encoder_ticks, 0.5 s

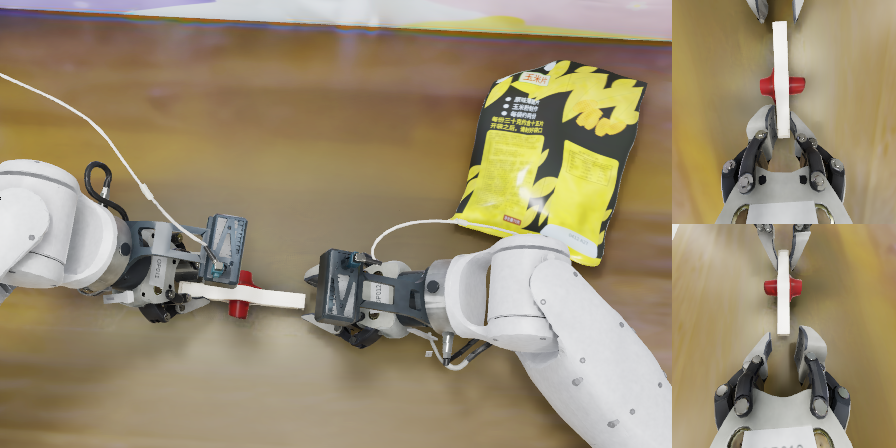R joints -54 -54 40 -94 -34 -45 42, 406 22 28, 3 86 -50, 100 -4 0, 31. L joints 27 -38 -13 -95 26 -51 -44, 410 142 34, -2 -53 -85, -100 3 0, 16. Camera 178 -16 1055, 30 2 -96, 6 -100 0
1439,1434,2506,976,1663,1533,2531,31,2355,1615,1898,962,2349,1469,1552,16

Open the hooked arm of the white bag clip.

1443,1432,2505,982,1669,1523,2531,0,2355,1615,1899,962,2349,1469,1552,0
